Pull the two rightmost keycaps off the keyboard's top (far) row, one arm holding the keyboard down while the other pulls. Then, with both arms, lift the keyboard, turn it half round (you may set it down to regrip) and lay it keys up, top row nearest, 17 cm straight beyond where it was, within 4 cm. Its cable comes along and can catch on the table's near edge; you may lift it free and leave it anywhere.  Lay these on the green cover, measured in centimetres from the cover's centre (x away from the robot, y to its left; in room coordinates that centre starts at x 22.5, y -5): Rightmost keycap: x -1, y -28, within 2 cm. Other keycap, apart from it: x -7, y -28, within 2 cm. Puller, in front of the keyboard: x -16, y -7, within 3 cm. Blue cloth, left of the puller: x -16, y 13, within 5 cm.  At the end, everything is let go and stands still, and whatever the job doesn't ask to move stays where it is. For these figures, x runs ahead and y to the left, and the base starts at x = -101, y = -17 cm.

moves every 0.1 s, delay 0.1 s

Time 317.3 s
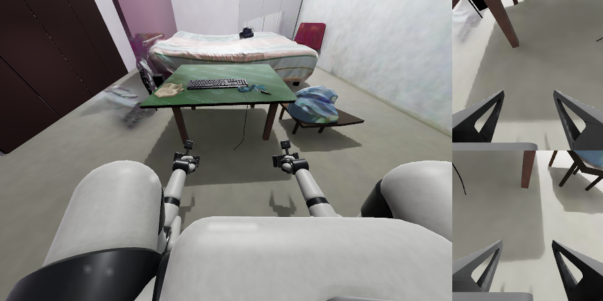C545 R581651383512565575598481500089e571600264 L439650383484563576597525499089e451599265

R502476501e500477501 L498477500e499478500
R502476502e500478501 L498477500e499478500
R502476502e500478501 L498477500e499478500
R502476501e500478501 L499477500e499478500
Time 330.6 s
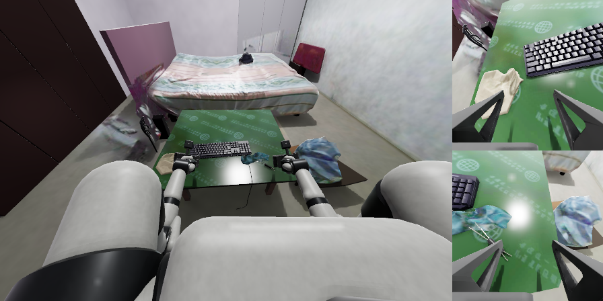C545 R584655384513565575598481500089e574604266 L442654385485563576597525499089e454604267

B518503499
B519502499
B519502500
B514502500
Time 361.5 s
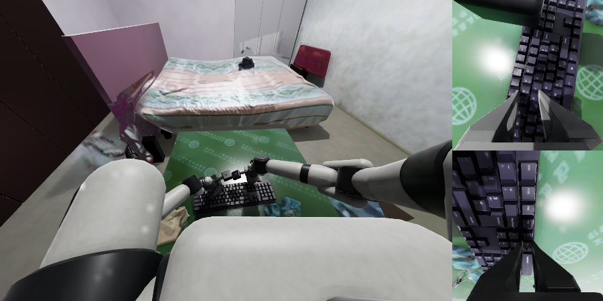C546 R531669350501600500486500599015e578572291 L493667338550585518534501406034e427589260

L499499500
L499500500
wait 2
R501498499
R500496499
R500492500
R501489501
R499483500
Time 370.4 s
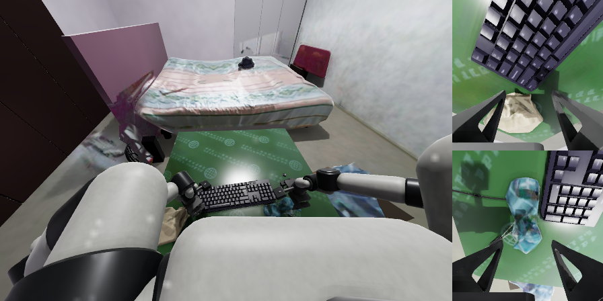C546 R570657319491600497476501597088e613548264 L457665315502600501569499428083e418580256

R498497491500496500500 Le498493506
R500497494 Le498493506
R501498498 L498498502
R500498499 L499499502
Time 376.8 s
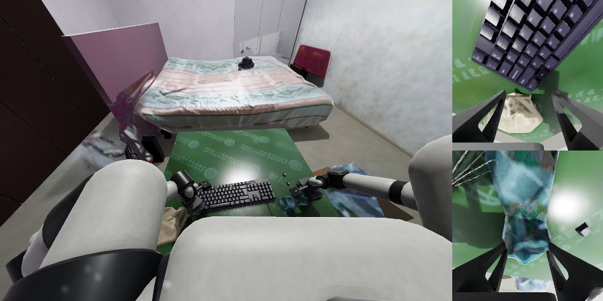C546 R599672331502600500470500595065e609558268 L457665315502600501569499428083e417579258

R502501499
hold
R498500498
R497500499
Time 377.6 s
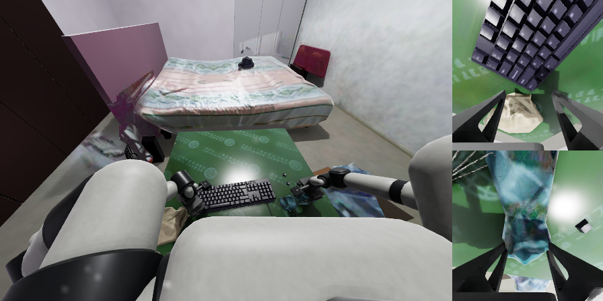C546 R600672332501600500470500595065e609558269 L457665315502600501569499428083e417579258

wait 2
R500500499499500500519
R500500499499500500519
R500499500500500500512
hold
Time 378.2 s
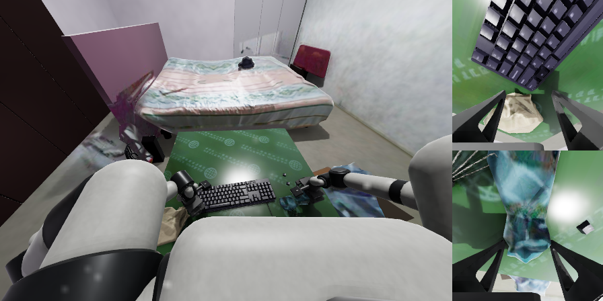C546 R600672331501600500470501595082e609558269 L457665315502600501569499428083e417579258

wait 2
R498479501
R494459502
R485464511501494499500
R480483516501490498500
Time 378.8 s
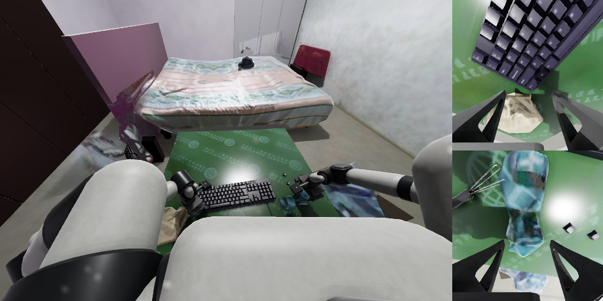C546 R596666331499600499468500595082e611554268 L457665315502600501569499428083e417579258

R472498510499489500500
R462502508499488502500
R464501511499487500500
R465499514500487500500
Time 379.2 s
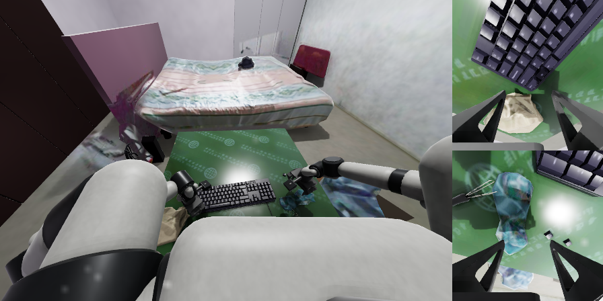C546 R587661338501600500454500589082e609554271 L457665315502600501569499428083e417579258

R464499514500488501500
R465499513500488500500
R467499514500488500500
R465499515500488500500
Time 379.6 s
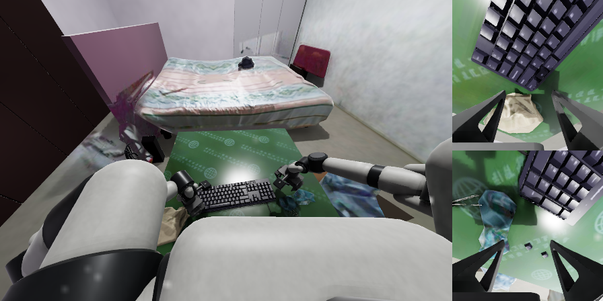C546 R575661342501600500441501580082e605558276 L457665315502600501569499428083e417579258

R469499513500489500500
R472498512500491501500
R479497511500493500500
R488498508501496499500
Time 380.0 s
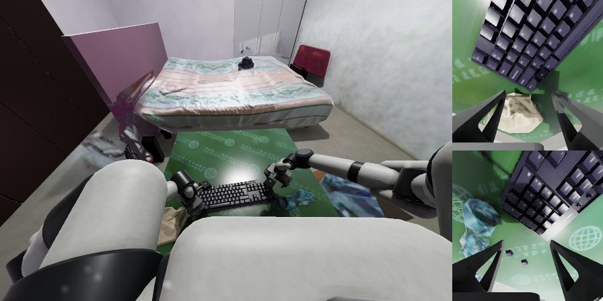C546 R563662347500600499429501570082e599562281 L457665315502600501569499428083e417579258

R491501506501495500500
R493504505500494500500
R492504506500495500500
R490502506501496501500
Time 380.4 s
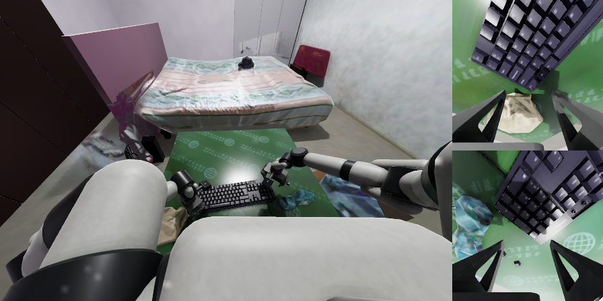C546 R559663349501600498423502564082e596564284 L457665315502600501569499428083e417579258

R491502505501496501500
R493502505501496500500
R493503505500496500500
R493502504500496501500
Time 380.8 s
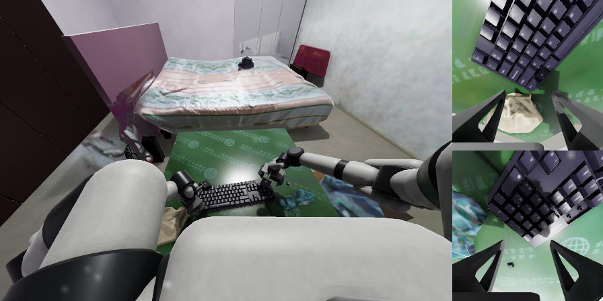C546 R556665350502600499419502559082e593566285 L457665315502600501569499428083e417579258

R495500504
R498498503
R500498502
R500498502
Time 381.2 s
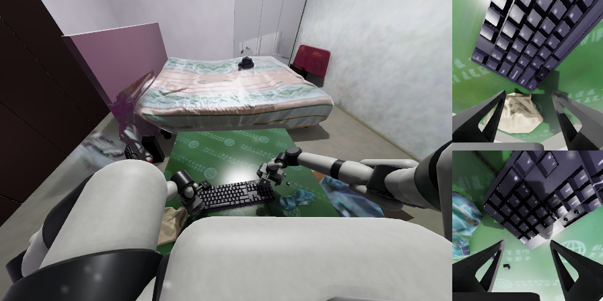C546 R555666350501600499418502557082e592566286 L457665315502600501569499428083e417579258

R500498502
R500498502
R500498502
hold
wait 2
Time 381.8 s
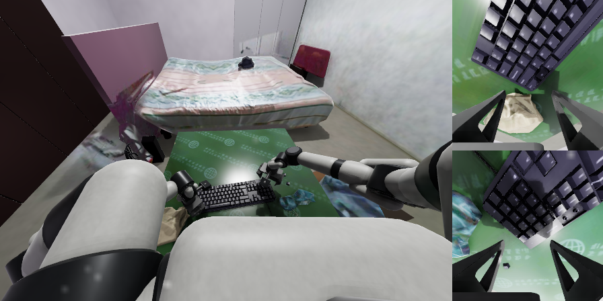C546 R555665351501600499418501557082e591566287 L457665315502600501569499428083e417579258

hold
R499501504500499500500 L499502499
R498503508500497500500 L499504498500499501500
R497507506 L499510497
R496511502 L500514498
R497515499 L502516498
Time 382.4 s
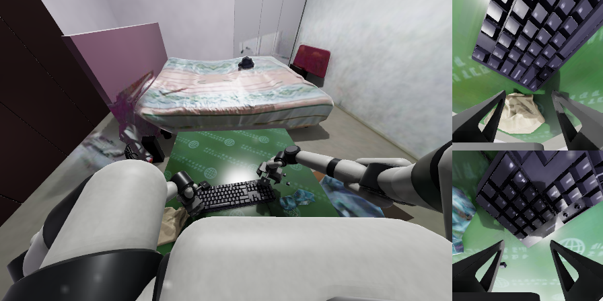C546 R555667354501600500416501555082e589567288 L456667316501600502570501429083e418579258

R498516497 L505515499
R495513494 L506510501
R493508493 L508506503e504501508
R494504494 L509503504e504499508
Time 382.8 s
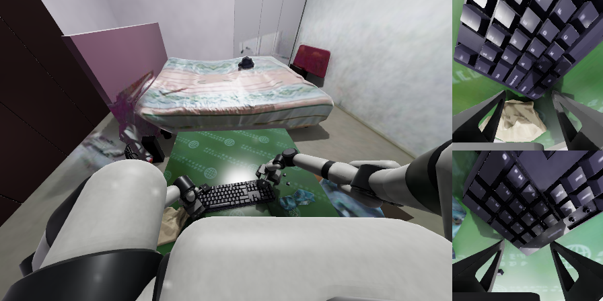C546 R554671353501600500416501555082e586570289 L456672315500600501570500429083e420581258

R495504494 L506500507
R492502495 L509498507501500498500
R490503493500500501500 L513499503
R485502493499499503500 L516499502500501496500
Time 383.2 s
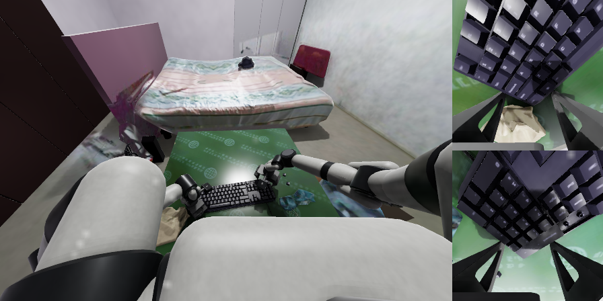C546 R552672353501600501416500555082e586570289 L458673317501600501570500429083e421581260

R480502492499498504500 L521498503501501495500
R474501492499498505495 L526497504502502494495
R468500492499498506495 L530497505502502493495
R461498492499497508495 L535494507502502491495e505502506
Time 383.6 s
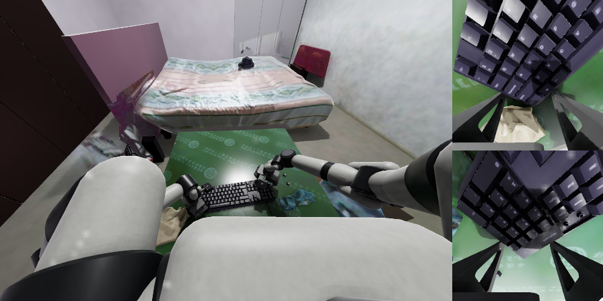C546 R552672353501600501416500555082e586570288 L458673317500600501570501429083e421582261

R454496492499496510490 L541492508502502490505e506502507
R449488491499496511495 L545484508503503488500
R444480490499495512490 L549477509503503487500
R446471489499495512495 L548466509503504487500
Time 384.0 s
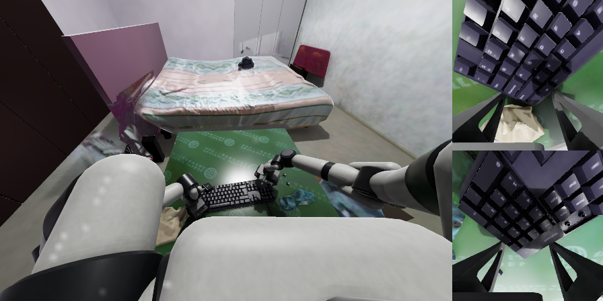C546 R553671353502600501417501555079e587570288 L458673317499600501570501429083e421581262

R447465490499495512495 L547460510504504486500
R447475490499495512495 L546469510504503486500
R446488489499495512505 L547482509504503486500
R446495487498495512500 L546489507503503487500
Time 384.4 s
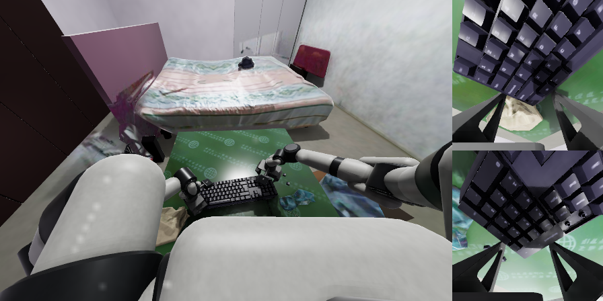C546 R553662354502600502417501555079e591566287 L458664317499600501570502429082e418578262

R446494489498495512500 L546488509503503487500
R446493489498495512500 L546488509503503487500
R446493489498495512500 L546488509503503487500
R445493489498495512500 L546488510504503486500
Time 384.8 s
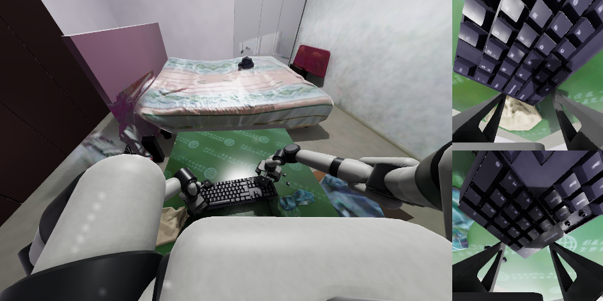C546 R553662353503600501417502555079e591566287 L459664316499600501570501429082e418578261

R445493489498495512500 L546488510504503486500
R446493488498496513500 L546488510504504486500
R446493487498496513500 L546487511504504486500
R447493484498498513500 L546487513503506486500
R448493481497500513500 L546488514503508486500
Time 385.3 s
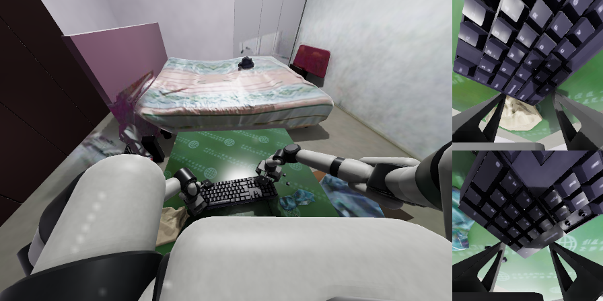C546 R553662353503600501417501556078e592565286 L458664317499600501570501428082e418577262

R448493476497501514500 L546489515503511486500
R449493473496502514500 L546490514502512485500e502487517
R449494469495504514500 L547489514502514485500e502486518
R449493468495505514500 L548488516502515485505
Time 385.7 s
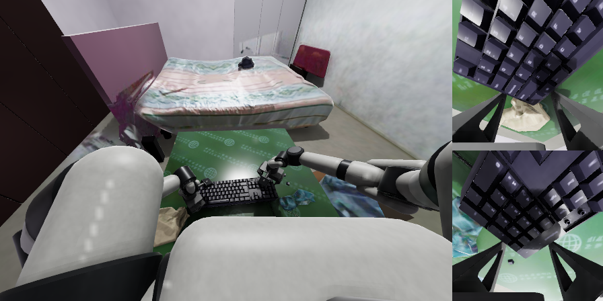C546 R554661349501600500423501564077e596564283 L456664320499600501563502422081e417572266

R450493467496505514500 L550489517501515485500
R451492468496505514500 L553490515501516485500
R451492468496505515505 L555491514501517485500
R452492469496505515500 L557492513500517485500
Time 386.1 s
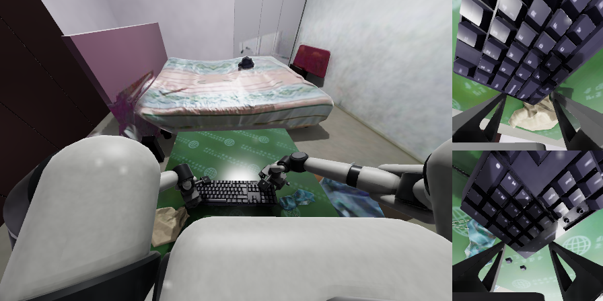C546 R554661342499600498431500573077e600563279 L454663324499600501553502415081e417566271

R452491471497505514500 L559492511499517485500
R453489472498506514500 L560493511499517485500
R453489472498506514505 L561494510499518485500
R453489473498506514500 L562495507498518485500
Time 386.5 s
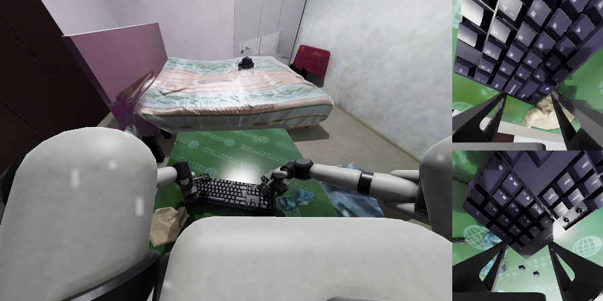C546 R554660334494600497442499581076e604562274 L452662331499600501541502409081e417561274

R453489474498506514500 L563495506498518485500
R454488476499506514500 L564497505497518485500
R453487477499506514500 L565498503497518486500
R453487477500506514500 L565498501496519486500
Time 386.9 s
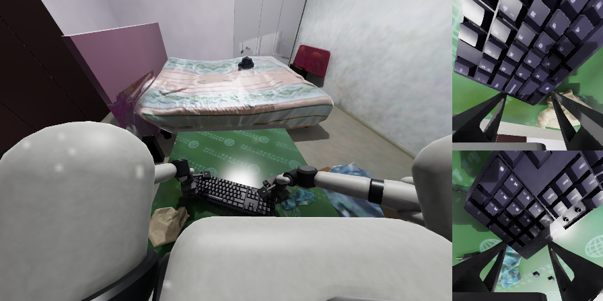C546 R553661325489599496456499590074e607561269 L451662337499600502526502403081e419559277

R453486479500506513500 L565499500496519486500
R454485481501506513500 L565500499496519487500
R454484482501506514500 L565501498496518487500
R454485482501506514500 L566501497495519487500
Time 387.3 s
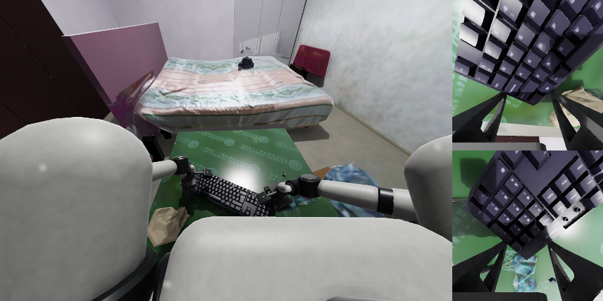C546 R550661316484599496469499595074e609560265 L452662343500600502512502401080e421558280

R454484484502506513500 L566502495494519487500
R455483486503507513500 L565503494494519488500
R455482488503507513500 L565503493494518488500
R456482491503507513500 L564504492494518489500
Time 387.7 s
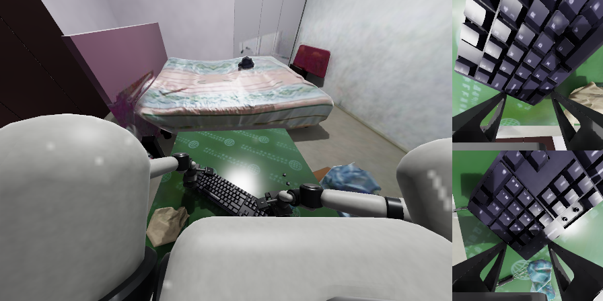C546 R548662308480598497481499598074e611561262 L454662348500600501499501400080e423558283

R456482493504507513500 L564505491494518489500
R457481495505507512500 L564505490494519489500
R458481497506507512500 L563507489494519489500
R459482500507508512505 L562508489493518489500
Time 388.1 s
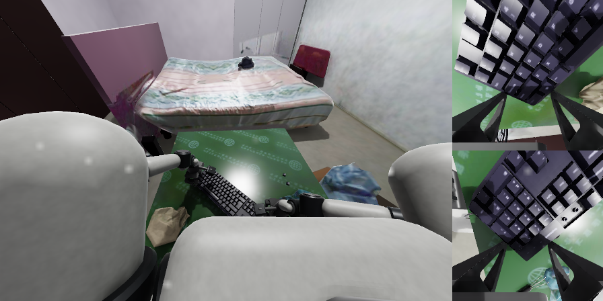C546 R544662300475597499496500600074e611562258 L456662352500600501485501401080e426559285

R460482502507508512500 L562509487493518490500
R461482505508508512500e496507501 L561509487493518491500
R461480508509509512500e495507502 L560509487494518491500
R463480511509509511500 L559509486493518491500
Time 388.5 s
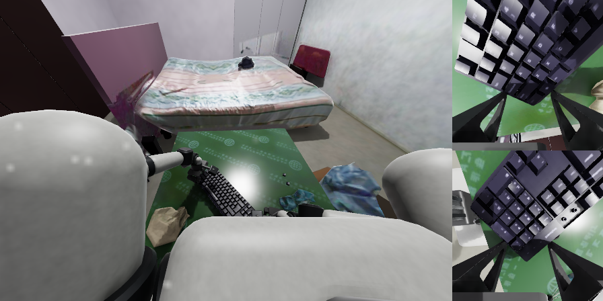C546 R538664291470595503512500599074e611565254 L461663357500600500469500405080e430561289

R461481513509509511500 L555510486493518492500
R460480514510510511500 L552511484493517493505
R461480517510510511500 L552511484493517493500
R463480519511511511500e492515499 L551511484493517493500
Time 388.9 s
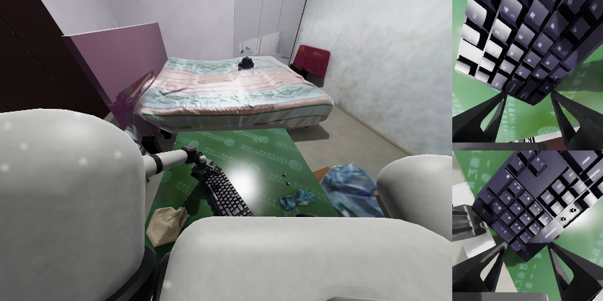C546 R533665284468594508525500597074e610569251 L466664360501600500456500410079e434562292

R465480522511510510500e492513501 L549511482493516493500
R468480524511509509500 L547512480493515494500
R470480527511508509500 L544512478492513495500
R472480528511507508500 L542512477492512495500
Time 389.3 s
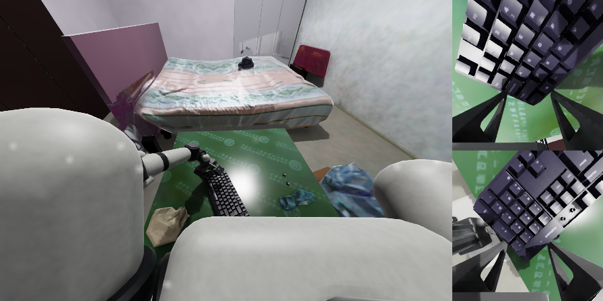C546 R528665280466593513536500593073e608573249 L469665363501600500447500415079e438563294

R476478533512505507500 L540510478493510494500
R478477535512504507500 L537509477493509495500
R480483538512503507500 L536515477493508495500
R480489539512503507500 L534521476493507495500
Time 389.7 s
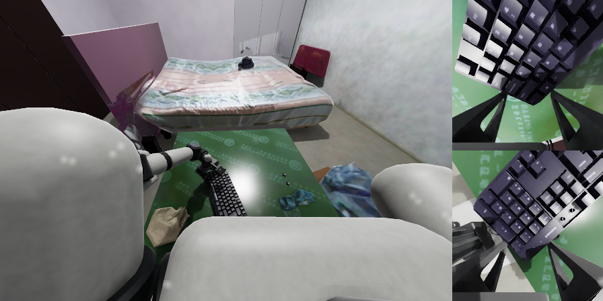C546 R525666277465593515541500591073e607576246 L472666363501600499442499419079e441564295

R483493534510502506500 L531522478494506495500
R485493529509501505500 L529522479494505495500
R487492525508501505515 L526517483495504495514
R489492520507501504515 L523512488496504496509
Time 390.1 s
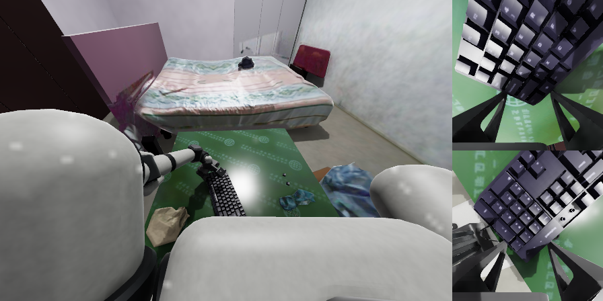C546 R525670277465592515541500591073e606578246 L472669364500600498441499419079e444566296

R493494513504501503509 L518509492497503497505
R498498506502501501500e499503494 L509506497499502499500
R500500501501501500500e499503492 L505503500
R501501495499500500500 L504501503500500499500
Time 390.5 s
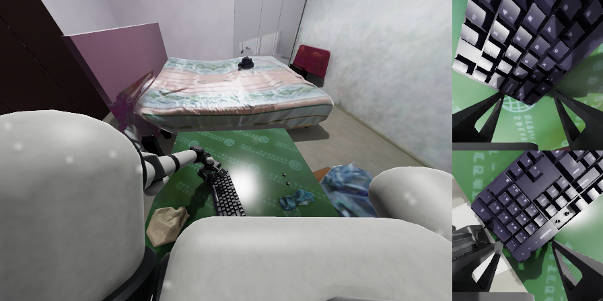C546 R524671278463591517542500591088e605579245 L474671364501600497440499420089e447568297

R503501491 L504500505
R505501489498500500500 L499499506
R507495489 L496494505
R507490489 L496490506
